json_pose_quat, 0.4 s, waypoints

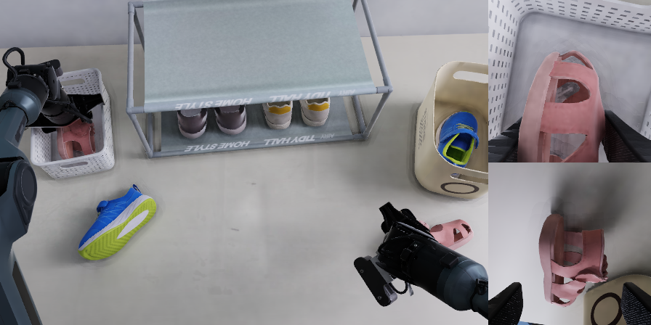R 197 -290 110, 25 -43 -87, 87 49 1, 72. L 490 379 45, 26 11 -96, 37 -93 -1, 50. Camera 9 8 855, 43 0 -90, 0 -100 0
{"right": {"position": [0.197, -0.290, 0.110], "rotation": [0.226, 0.491, 0.832, -0.125], "gripper": 0.072}, "left": {"position": [0.490, 0.379, 0.045], "rotation": [0.031, -0.972, -0.186, -0.139], "gripper": 0.050}}

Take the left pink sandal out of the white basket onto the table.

{"right": {"gripper": 0.074}, "left": {"position": [0.481, 0.365, 0.154], "rotation": [0.026, -0.969, -0.187, -0.158], "gripper": 0.009}}
